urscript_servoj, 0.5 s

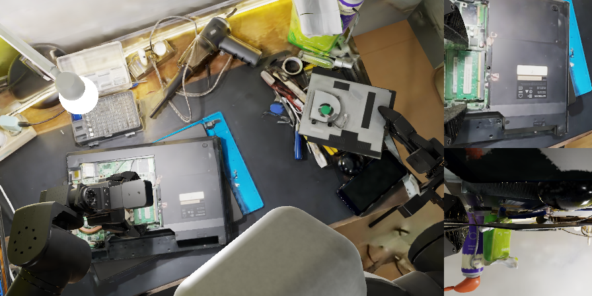R joints 20 -22 -33 -59 105 -49 -59, 297 -440 44, 96 29 -3, 3 2 100, 2. L joints -19 50 -47 -116 -18 30 -71, 315 130 53, -11 -39 -92, -96 29 -1, 77. Camera 159 16 1155, 18 -8 -98, -40 -91 0
servoj([0.3462, -0.3829, -0.5726, -1.0315, 1.8398, -0.8500, -1.0320]) # right
rq_move(249) # right
servoj([-0.3342, 0.8733, -0.8244, -2.0264, -0.3057, 0.5222, -1.2444]) # left
rq_move(41) # left

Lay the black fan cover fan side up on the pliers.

servoj([0.3172, -0.3945, -0.5450, -0.9709, 1.8678, -0.8270, -1.0692]) # right
rq_move(255) # right
servoj([-0.3302, 0.8729, -0.8252, -2.0238, -0.3063, 0.5199, -1.2397]) # left
rq_move(38) # left
